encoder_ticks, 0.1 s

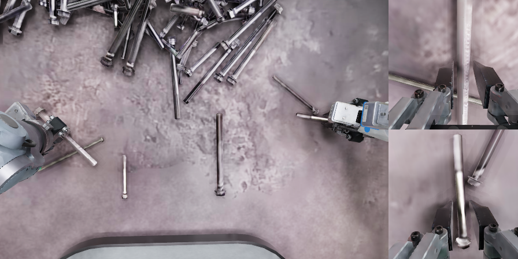R joints -56 36 -12 76 -13 -14 -49, 302 -381 12, 2 14 -99, 98 -19 0, 20. L joints -17 -74 141 -91 150 -14 1, 271 244 16, 0 0 -100, 72 -70 0, 22. Camera 304 5 702, -3 -9 -100, -1 -100 9
1407,2461,1915,2911,1895,1892,1486,20,1857,1206,3653,1010,3757,1890,2064,22

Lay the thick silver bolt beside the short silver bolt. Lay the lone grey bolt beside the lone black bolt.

1409,2462,1913,2909,1891,1895,1486,0,1858,1195,3662,1011,3744,1894,2071,0
